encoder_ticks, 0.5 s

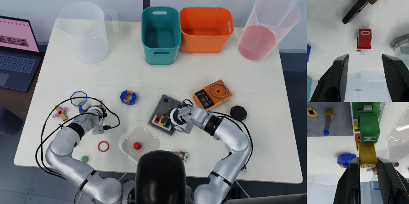R joints -99 -53 88 0 -95 -45 -15, 315 -18 97, 23 50 -84, -91 41 0, 17. L joints -91 76 -109 6 51 -16 -22, 355 261 53, 56 9 -82, -17 99 0, 36. Camera -16 21 990, 41 1 -91, 5 -100 1
916,1451,3053,2053,973,1540,1879,17,1012,2914,804,2114,2632,1864,1799,36

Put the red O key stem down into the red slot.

897,1455,3091,2054,985,1561,1875,0,1012,2914,804,2114,2632,1864,1799,38
